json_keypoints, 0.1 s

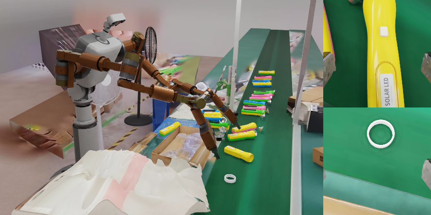R 748 -292 129, 43 12 -89, 26 -97 0, 72. L 781 202 73, 59 22 -78, 47 -88 11, 65. Camera 966 -1681 861, -32 88 -34, 94 34 0
{"right": {"points": [696.0, -306.6, 236.1, 736.1, -247.8, 129.1, 760.2, -336.4, 128.8]}, "left": {"points": [710.4, 175.4, 166.3, 800.9, 165.0, 77.5, 761.0, 239.0, 68.4]}}

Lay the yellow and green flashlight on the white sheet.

{"right": {"points": [696.0, -306.5, 236.1, 735.9, -247.2, 129.1, 760.3, -336.8, 128.8]}, "left": {"points": [712.2, 170.6, 144.6, 806.1, 162.0, 59.4, 769.0, 236.5, 52.0]}}
